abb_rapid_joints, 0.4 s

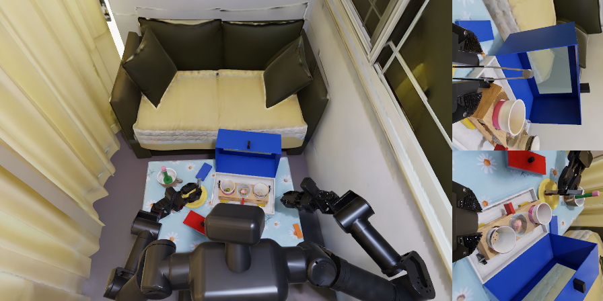R joints 52 -63 -47 -144 -50 44 33, 331 -246 248, 41 59 -70, 82 -57 -1, 0. L joints 7 34 -9 -101 20 7 -37, 458 157 120, 61 -72 -32, -76 -64 0, 20. Camera -143 45 1392, 54 -3 -84, -5 -100 1
T_ROB_R: MoveAbsJ [51.6,-63.3,-47.0,-143.6,-49.8,43.8,32.6], vmax, fine, tool0;
T_ROB_R: g_MoveTo 0.0;
T_ROB_L: MoveAbsJ [7.2,34.2,-8.6,-100.6,20.0,6.7,-37.4], vmax, fine, tool0;
T_ROB_L: g_MoveTo 19.5;

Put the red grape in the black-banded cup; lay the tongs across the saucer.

T_ROB_L: MoveAbsJ [9.7,37.1,-3.8,-117.5,26.0,20.6,-32.0], vmax, fine, tool0;
T_ROB_L: g_MoveTo 13.5;
